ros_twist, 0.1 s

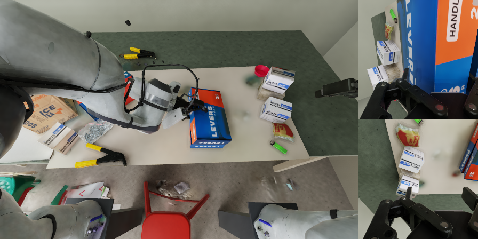R 346 -434 374, 45 -1 -89, -1 100 -1, 88. L 436 -91 107, 1 -81 -58, -2 58 -81, 88. Camera 71 0 702, 50 1 -87, 2 -100 -1

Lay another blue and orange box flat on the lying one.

right_twist: {linear: {x: 0.000, y: 0.000, z: 0.000}, angular: {x: 0.00, y: 0.00, z: 0.00}}
right_gripper: {position: 0.088}
left_twist: {linear: {x: 0.000, y: 0.064, z: 0.007}, angular: {x: 0.00, y: 0.00, z: 0.00}}
left_gripper: {position: 0.088}
